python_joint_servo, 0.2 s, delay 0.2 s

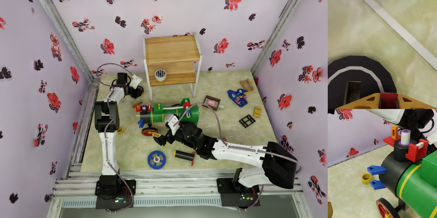R joints 60 80 43 26 4 3, 235 70 220, 55 81 -22, 82 -57 -4, 93. L joints -3 140 109 -24 28 28, 588 215 32, 49 -48 -73, -64 -76 7, 13. Camera -129 44 961, 53 1 -85, -1 -100 -2
right.servo_j([1.045, 1.403, 0.744, 0.446, 0.073, 0.047])
right.gripper.move(0.093)
left.servo_j([-0.046, 2.435, 1.910, -0.427, 0.493, 0.497])
left.gripper.move(0.013)

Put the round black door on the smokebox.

left.servo_j([0.034, 2.162, 1.585, -0.295, 0.742, 0.229])
left.gripper.move(0.000)
